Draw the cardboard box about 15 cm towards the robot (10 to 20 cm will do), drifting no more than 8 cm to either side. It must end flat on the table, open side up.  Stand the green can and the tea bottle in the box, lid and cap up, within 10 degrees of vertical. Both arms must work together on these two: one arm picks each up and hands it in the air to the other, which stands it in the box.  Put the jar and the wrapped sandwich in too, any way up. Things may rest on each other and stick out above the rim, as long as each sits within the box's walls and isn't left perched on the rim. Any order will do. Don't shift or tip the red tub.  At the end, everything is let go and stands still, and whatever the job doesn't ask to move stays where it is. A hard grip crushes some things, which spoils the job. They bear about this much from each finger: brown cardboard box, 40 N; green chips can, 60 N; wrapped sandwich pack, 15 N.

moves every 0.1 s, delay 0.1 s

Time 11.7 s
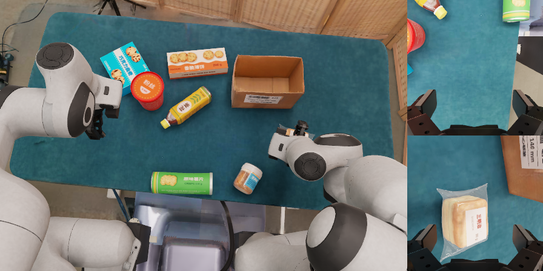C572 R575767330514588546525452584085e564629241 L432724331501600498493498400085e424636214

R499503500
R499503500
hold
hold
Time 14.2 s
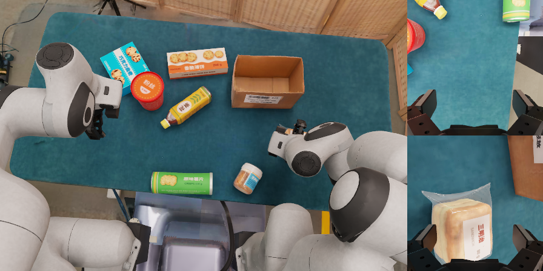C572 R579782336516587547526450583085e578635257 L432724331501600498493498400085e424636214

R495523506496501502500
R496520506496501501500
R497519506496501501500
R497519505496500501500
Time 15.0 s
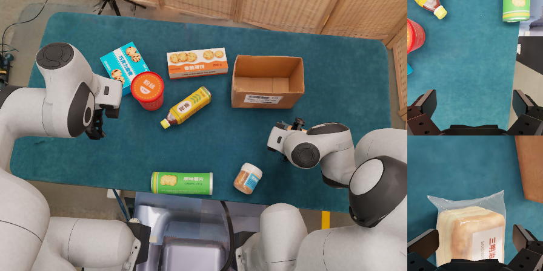C572 R579787339514589543530454584085e586640261 L432724331501600498493498400085e424636214

R497517500496500500500
R497515499497500500500
R497515498497500500500
R497514497497500500500
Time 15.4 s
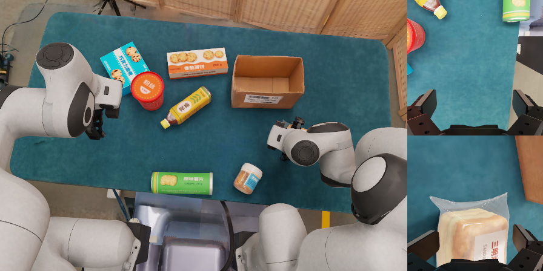C572 R579788340514589543531455584085e588641262 L432724331501600498493498400085e424636214

R497513497497500499500
R497512497497499499500
R498509498
R498505498
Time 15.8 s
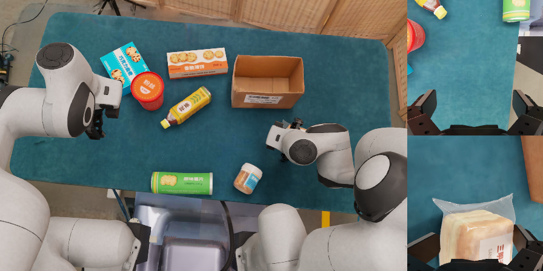C572 R578790340515590541531457585085e590642263 L432724331501600498493498400085e424636214

R499503498
R499502499
R499502499
R499501499
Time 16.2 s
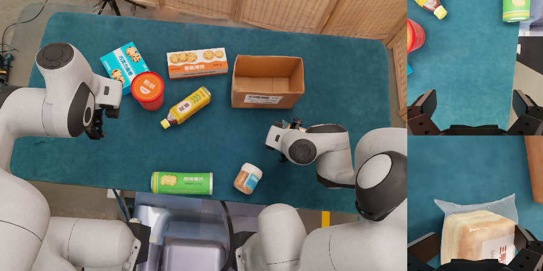C572 R578791340514590541530457585085e590643263 L432724331501600498493498400085e424636214

R498500498
R498498497500501500500
R497493495501502500500
R496487493502503499500
R495482491503505499500
R495478488504506498500
R497479486504505497500
R500481485503504497500
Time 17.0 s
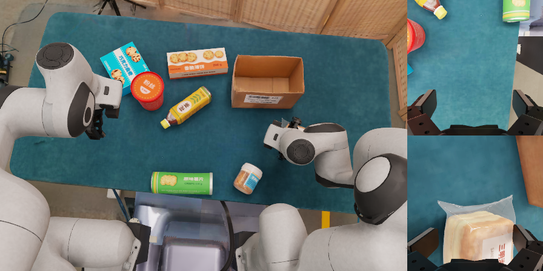C572 R576788341514589542534455583085e589642262 L432724331501600498493498400085e424636214

R504486485502503496500
R505490486501502497500
R505492488500501497500
R504493489
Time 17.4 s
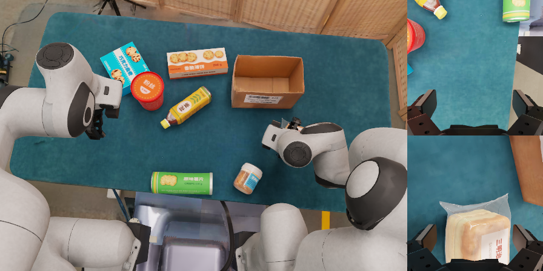C572 R576786340517588543535453581085e584639261 L432724331501600498493498400085e424636214

R503493490
R503494490
R503494490
R503494493
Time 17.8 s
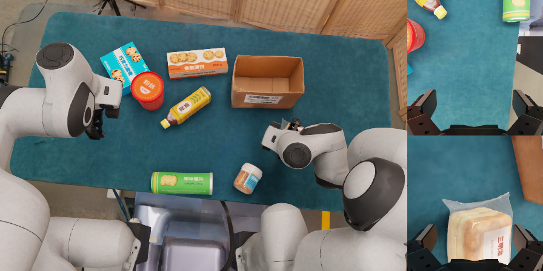C572 R576785338517588543534453582085e582638260 L432724331501600498493498400085e424636214

R504495496
R503497499
R501498501
hold
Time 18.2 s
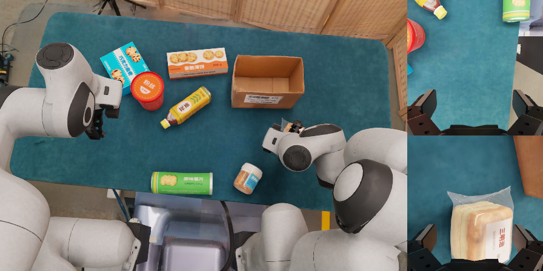C572 R577784336519588543534453581085e578636260 L432724331501600498493498400085e424636214

R499501502
R499502502
R499502502
R499502502
R499502502
R499502502
R499502502
R499502502
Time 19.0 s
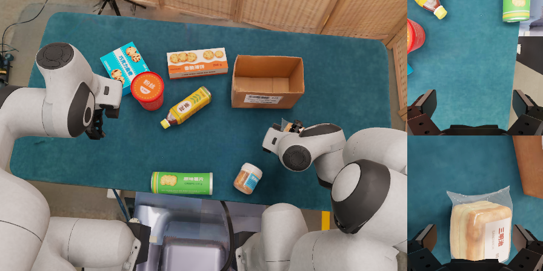C572 R576784336519588543534453581085e578636260 L432724331501600498493498400085e424636214

R500501502
R501501502
R502500502
R502500502
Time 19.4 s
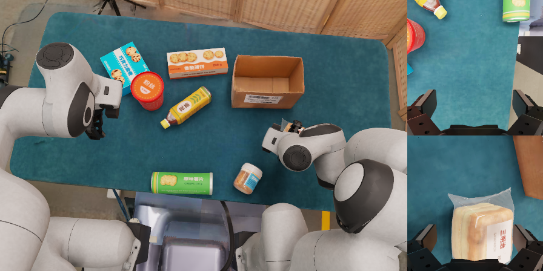C572 R576784337518588543535453581085e579636260 L432724331501600498493498400085e424636214

R502500501
hold
hold
hold
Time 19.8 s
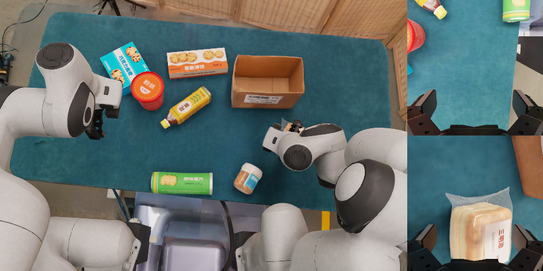C572 R576784337518588543535453581085e579636260 L432724331501600498493498400085e424636214

hold
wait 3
R499501501
R499503502500501500500
R498505505
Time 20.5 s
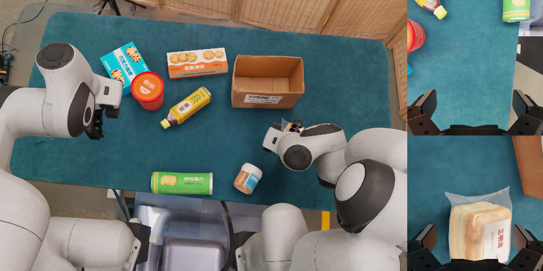C572 R577784337519588543534453581085e580637260 L432724331501600498493498400085e424636214

R497507508500502501500
R498507511500503501500
R499506513500503501500
R501504514500504501500
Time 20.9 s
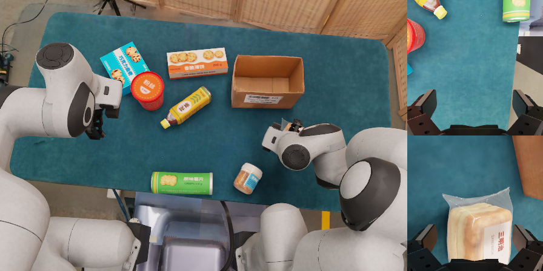C572 R577786339520588544535452580085e583638261 L432724331501600498493498400085e424636214

R501503514500504501500
R501504512499503501500
R501504511498503502500
R501506509498503502500
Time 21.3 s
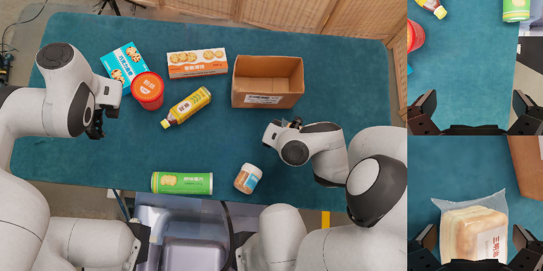C572 R578787342520588543537452580085e586640263 L432724331501600498493498400085e424636214

R501507509497503502500
R500507508497503502500
R500507509497503502500
R499507509498502502500
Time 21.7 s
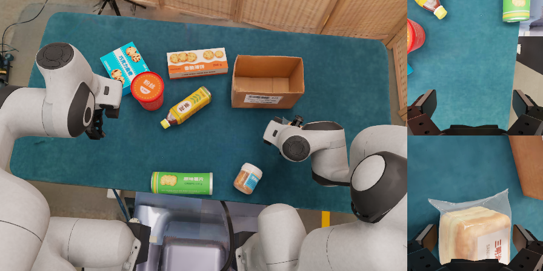C572 R579789343520589541539455580085e589642264 L432724331501600498493498400085e424636214

R499506508498502502500
R499505507498502502500
R499504507498502501500
R499502506
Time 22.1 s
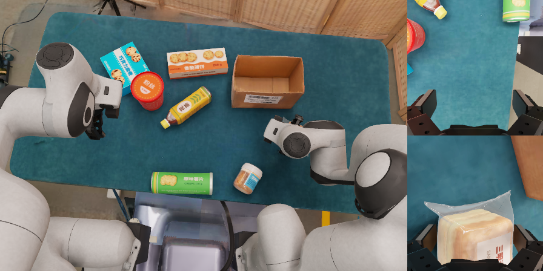C572 R579791344519590539540456581085e591644265 L432724331501600498493498400085e424636214

R499501505
R499500505
R499499504
R499499504
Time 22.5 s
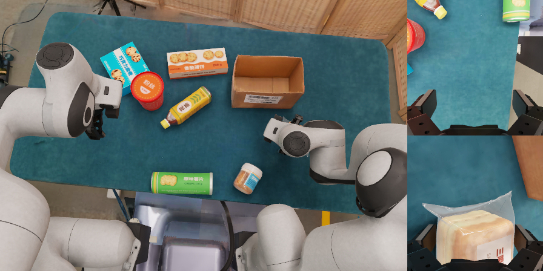C572 R579792344519590538540457581085e591644266 L432724331501600498493498400085e424636214

R499498504
R499499503
R499499502
hold
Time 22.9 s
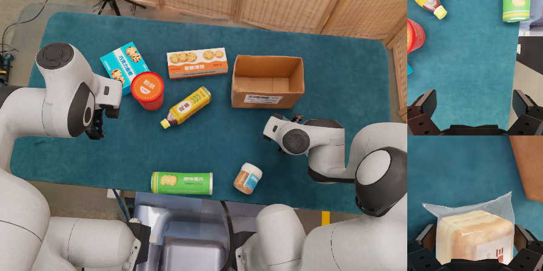C572 R579792345519590538541457581085e591644266 L432724331501600498493498400085e424636214

hold
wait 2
R500499499500500500494
R500499499500500500494
hold
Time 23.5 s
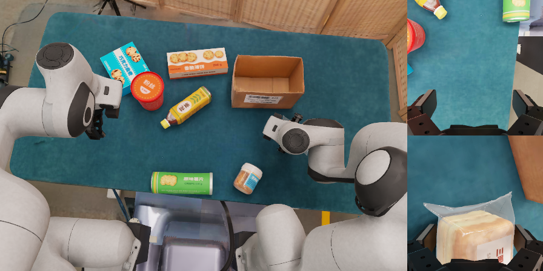C572 R579792345519590538541457581081e591644266 L432724331501600498493498400085e424636214

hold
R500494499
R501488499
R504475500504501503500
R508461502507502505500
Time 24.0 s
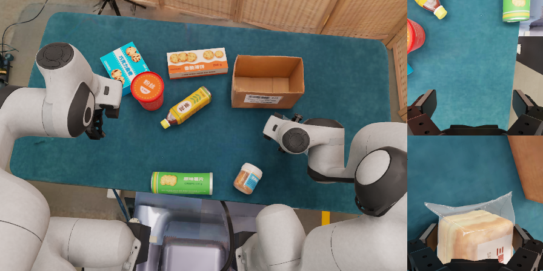C572 R579791345519591538542458581079e591644266 L432724331501600498493498400085e424636214

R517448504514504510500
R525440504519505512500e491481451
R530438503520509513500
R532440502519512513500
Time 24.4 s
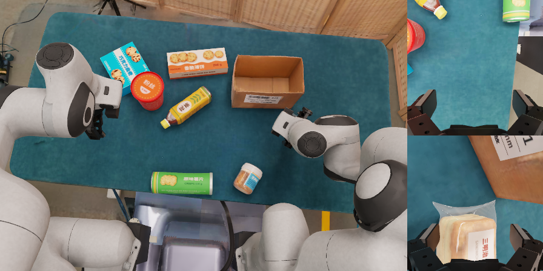C572 R582778349512586550548451573079e588640257 L432724331501600498493498400085e424636214

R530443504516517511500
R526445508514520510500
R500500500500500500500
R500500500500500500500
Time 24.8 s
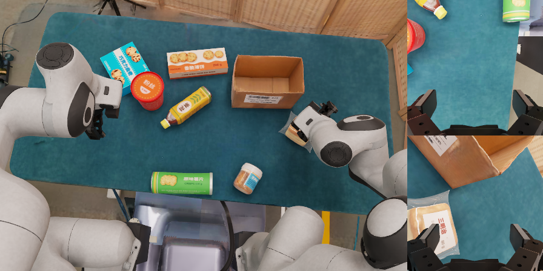C572 R593761351514578561562445556079e588637244 L432724331501600498493498400085e424636214

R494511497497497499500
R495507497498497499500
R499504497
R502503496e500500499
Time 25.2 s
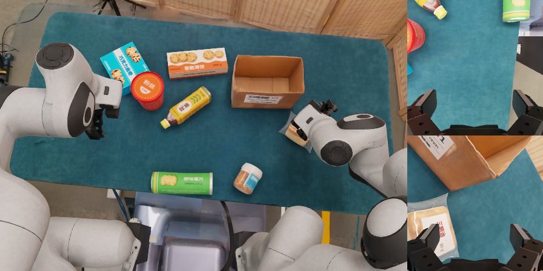C572 R592762351513578561562445556079e588637244 L432724331501600498493498400085e424636214

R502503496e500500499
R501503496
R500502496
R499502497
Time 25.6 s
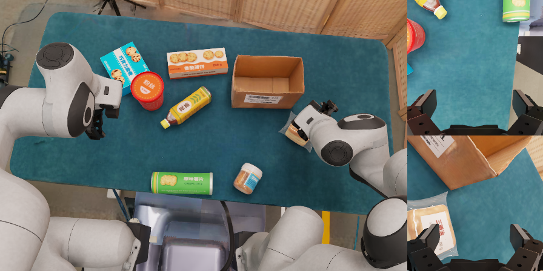C572 R593762351514578561561445557079e588637244 L432724331501600498493498400085e424636214

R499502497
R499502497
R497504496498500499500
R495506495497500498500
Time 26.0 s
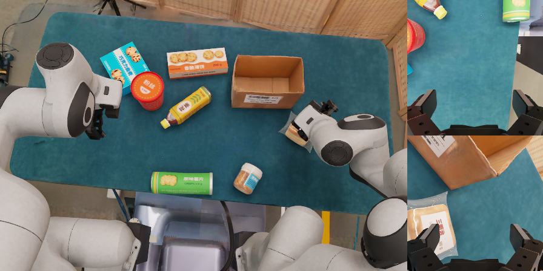C572 R593762351514578561561445557079e588637244 L432724331501600498493498400085e424636214

R490513491493499495506
R486518489490499493506
R479525486486498490500
R475529484483498487500
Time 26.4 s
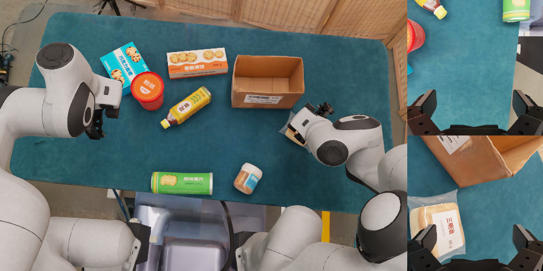C572 R589767348514582556558448562085e583636249 L432724331501600498493498400085e424636214

R476528484483498485500
R480524485484498485500
R488517487488499488500
R494512488491499491500
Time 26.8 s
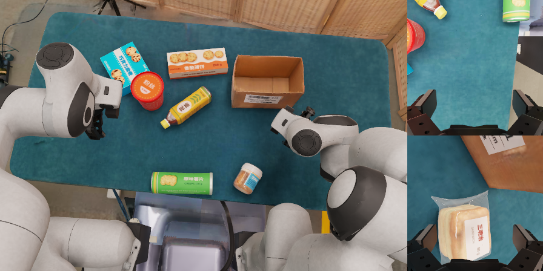C572 R581774345521587544551452571085e575634257 L432724331501600498493498400085e424636214

R501507491495500495500
R503504494497501497500
R504502497498502498500
R503501498
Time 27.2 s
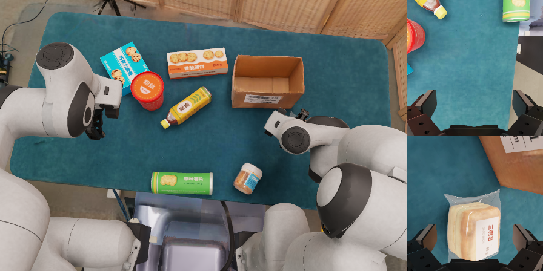C572 R580776343525588540547453575085e571633258 L432724331501600498493498400085e424636214

hold
hold
hold
hold
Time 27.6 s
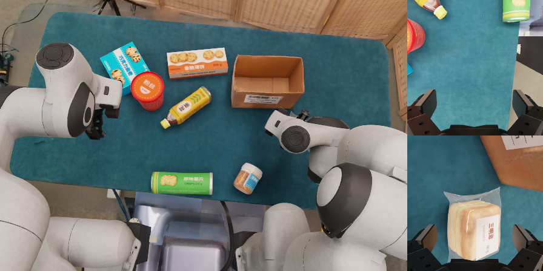C572 R580777343526589539548454575085e571633259 L432724331501600498493498400085e424636214

hold
hold
hold
hold
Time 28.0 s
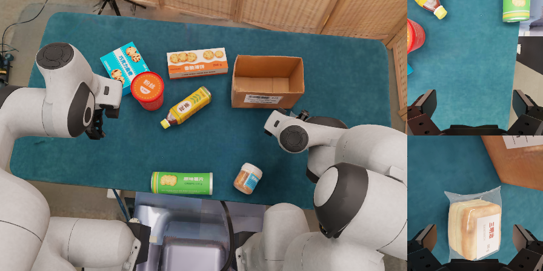C572 R580777343527588538548453575085e570633259 L432724331501600498493498400085e424636214

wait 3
R499504501
R499507502
R500515504
R499522507
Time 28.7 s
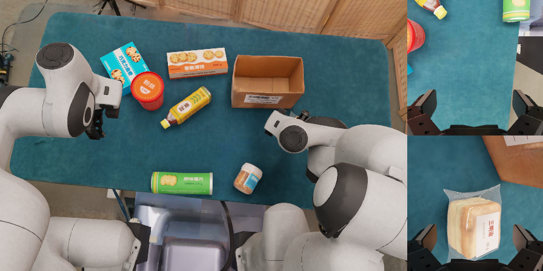C572 R581777343528588538547453574085e571633259 L432724331501600498493498400085e424636214

R499528510501499503500
R498531513502499505500
R499526517503499506500
R500520521503500506500
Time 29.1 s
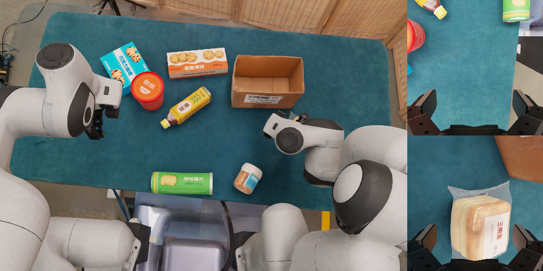C572 R582783342530588536546453575085e580637260 L432724331501600498493498400085e424636214

R502513523503501505500
R503508524503501504500
R503507523503500503500
R503507521502500502500
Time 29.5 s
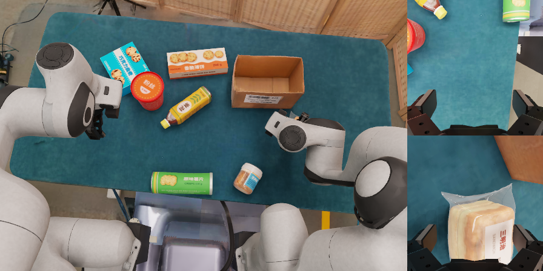C572 R584787345528589536549454574085e589642262 L432724331501600498493498400085e424636214

R502509518501500503500
R501510516500501503500
R501511515500501504500
R501511515499501504500e526520505
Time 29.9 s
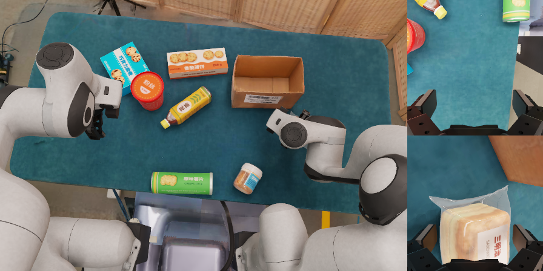C572 R585789348528589536550455574085e593644263 L432724331501600498493498400085e424636214

R501511515499501504500
R501512514499501504500
R501510514500501504500
R501509513500501503500
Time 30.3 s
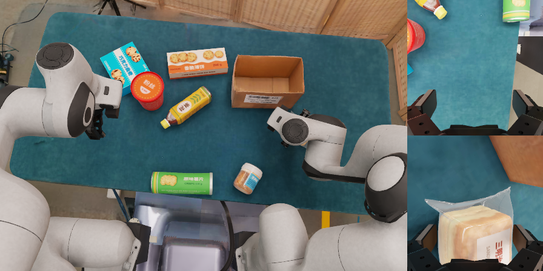C572 R585791349527590534552457574085e596646264 L432724331501600498493498400085e424636214

R500507512
R499505511
R499504510
R499504509
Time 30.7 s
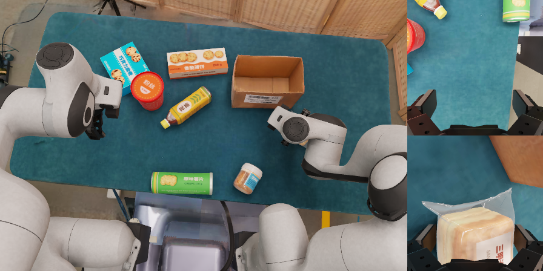C572 R586792349526591533552458574085e597648265 L432724331501600498493498400085e424636214

R499503508
R499503506
R500502504
R500501501
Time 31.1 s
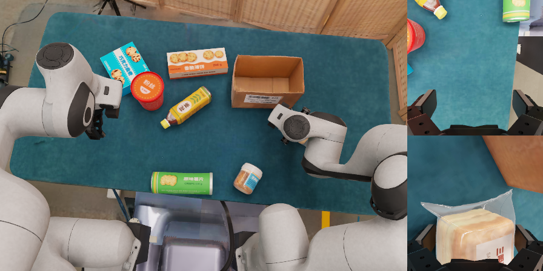C572 R586792352525591534553458573085e599650265 L432724331501600498493498400085e424636214

hold
hold
hold
hold
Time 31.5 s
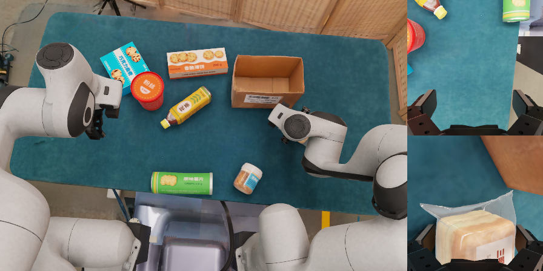C572 R585793352525591534553458574085e600650265 L432724331501600498493498400085e424636214

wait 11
R500499499500500500494
R500499499500500500494
hold
hold
R500494501
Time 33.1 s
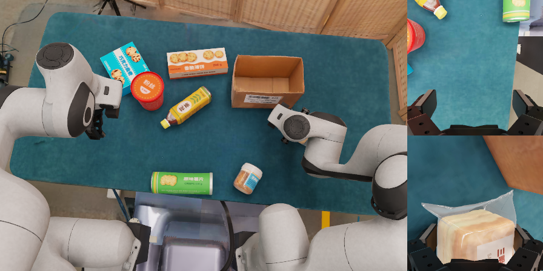C572 R585793351525591533553458574079e599650265 L432724331501600498493498400085e424636214

R501488501
R504475497505502502500
R507462493508503504500
R514450486515505506500
R520444480520507506500
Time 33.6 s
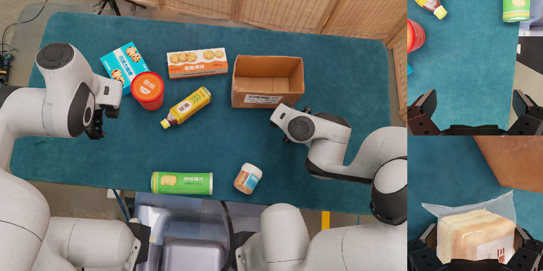C572 R586785351522589540555455570079e596645259 L432724331501600498493498400085e424636214

R521442479520510507500
R518443481518513507500e466473446
R510443494514517508500e460476458
R503442506512519508500
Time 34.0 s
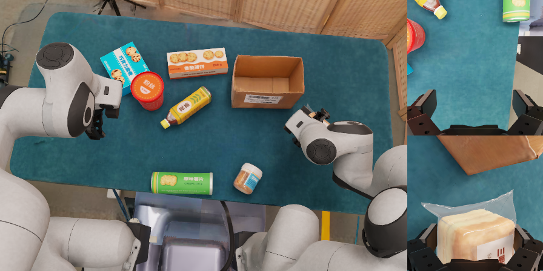C572 R592771346521582553563447557079e588638246 L432724331501600498493498400085e424636214

R497440517510521508500
R495441523508523509500
R494444526506524509500
R494445527506523508500
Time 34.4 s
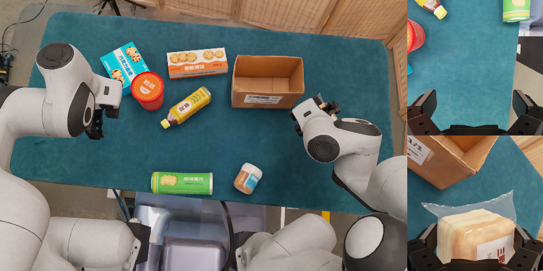C572 R591751351527578557579448533079e576633237 L432724331501600498493498400085e424636214

R494452529504522507500
R493457531503521506500
R487467537501520505500
R483475544500519504500
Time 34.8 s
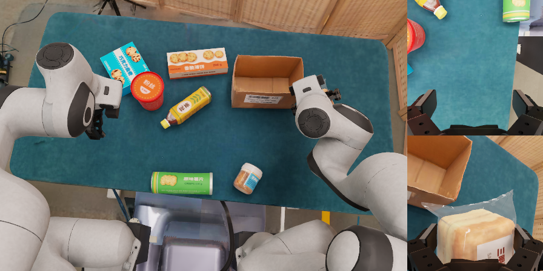C572 R589741359533579552588454513079e570631237 L432724331501600498493498400085e424636214

R477490554497518503500
R473504563494517502500
R470516570491517500500
R469522575490517499500
